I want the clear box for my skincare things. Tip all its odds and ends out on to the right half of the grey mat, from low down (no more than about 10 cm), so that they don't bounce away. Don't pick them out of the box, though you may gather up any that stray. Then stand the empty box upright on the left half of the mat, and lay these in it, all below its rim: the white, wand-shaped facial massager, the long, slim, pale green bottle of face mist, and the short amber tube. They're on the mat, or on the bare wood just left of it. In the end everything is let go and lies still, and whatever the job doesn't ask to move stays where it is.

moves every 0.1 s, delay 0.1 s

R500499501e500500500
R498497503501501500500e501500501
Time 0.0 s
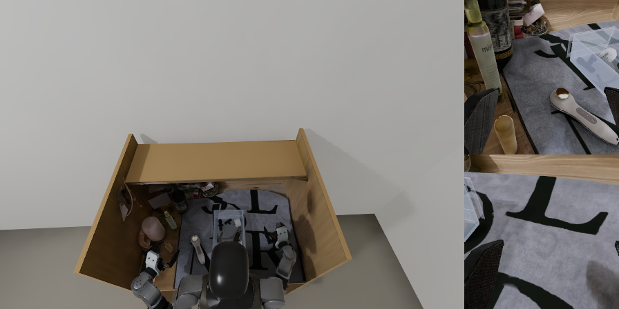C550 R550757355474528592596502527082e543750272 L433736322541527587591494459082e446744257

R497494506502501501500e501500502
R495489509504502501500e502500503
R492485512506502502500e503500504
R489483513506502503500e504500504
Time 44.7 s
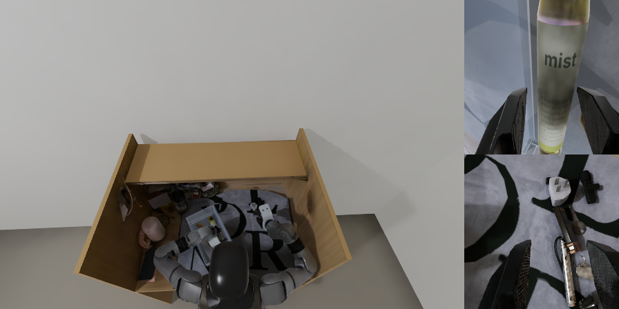C550 R535747361478571567593495535040e573720300 L483774347528591530419539456038e432722307

L498492497
L496485495
L495466495
L496451496
L488439490499499502500
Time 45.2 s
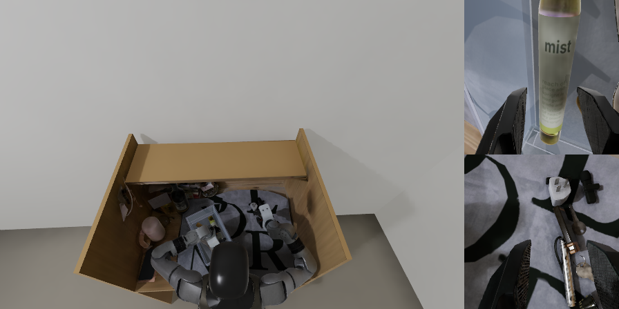C550 R535747361478571567593495535040e573720300 L481767346527591531418538457038e429718306

L481436483497499505500
L468451474493497510500
L461468467490497514500
L460484468489496514500
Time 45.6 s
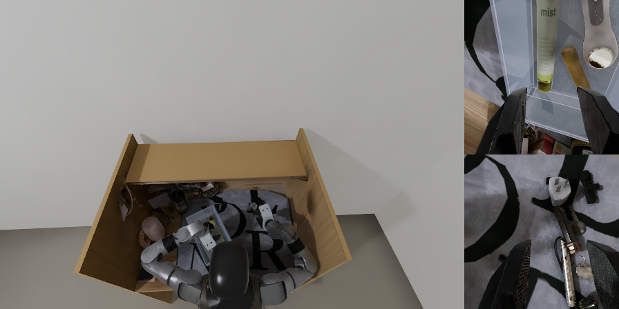C550 R535747361478571567593495535040e573720300 L472747340517594529416529454038e425706302

L466491473491497512500
L476496481493498509500
L482498486494498507500
L491500492496498503500
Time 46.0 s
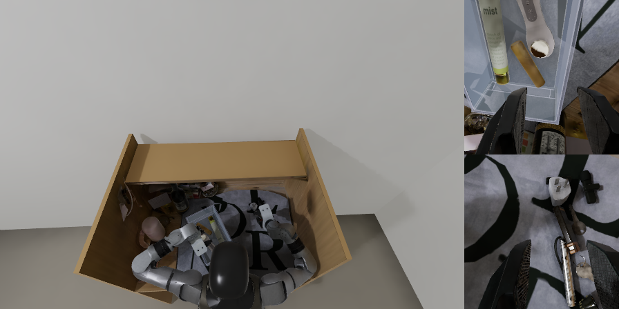C550 R535747361478571567593495535040e573720300 L461743332502598520415512450038e422699295

L494500496498498501500
L497501498
L498501499
L498501499
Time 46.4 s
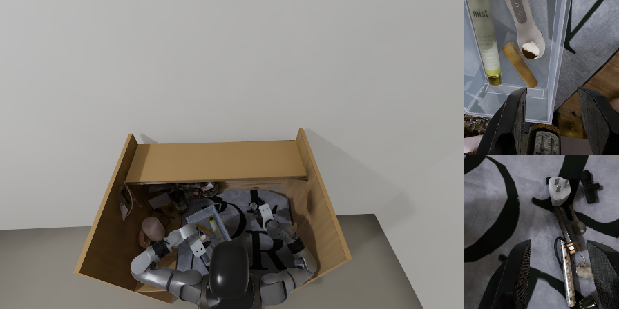C550 R535747361478571567593495535040e573720300 L459743331500598519414509449038e422698294

L498501499
L498500500
hold
hold
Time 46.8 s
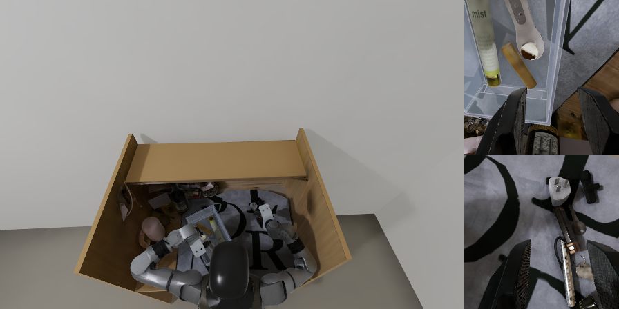C550 R535747361478571567593495535040e573720300 L459743330500598518415509448038e422698294

hold
hold
hold
hold
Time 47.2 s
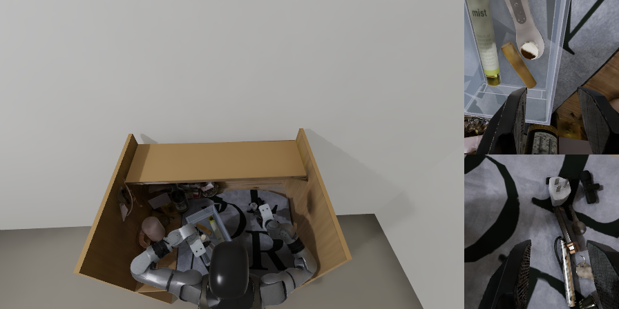C550 R535747361478571567593495535040e573720300 L459743330500598518415509448038e422698294

hold
hold
hold
hold
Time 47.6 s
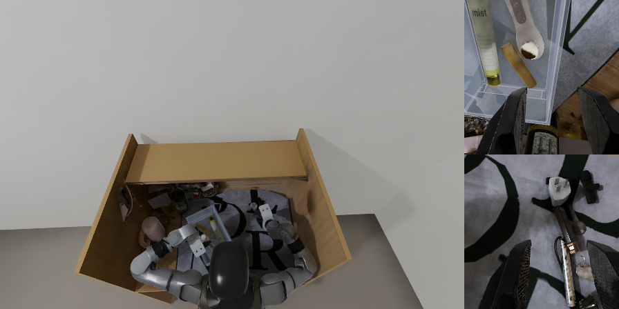C550 R535747361478571567593495535040e573720300 L459743330500598518415509448038e422698294

hold
hold
hold
hold
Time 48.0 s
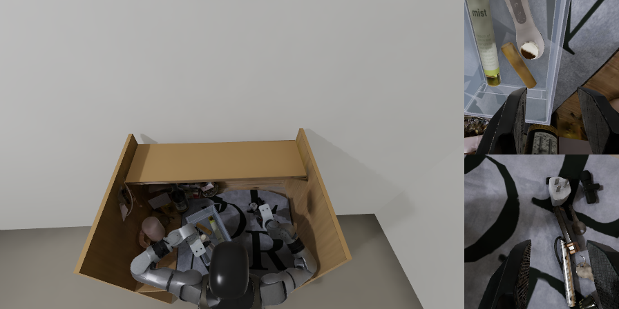C550 R535747361478571567593495535040e573720300 L459743330500598518415509448038e422698294

done
